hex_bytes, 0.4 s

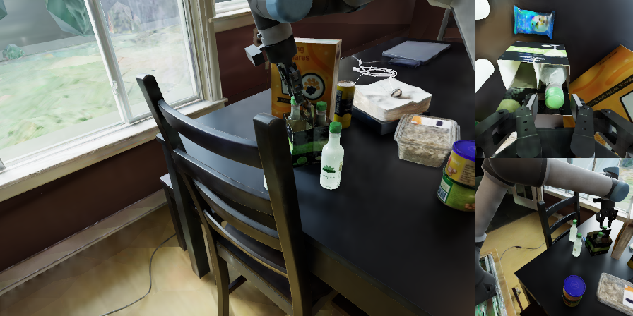R 132 306 781, 31 95 5, -17 1 99, 42. Camera 482, -4 53 84, 100 8 0

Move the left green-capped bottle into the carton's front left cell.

82080385D7F7801803F90
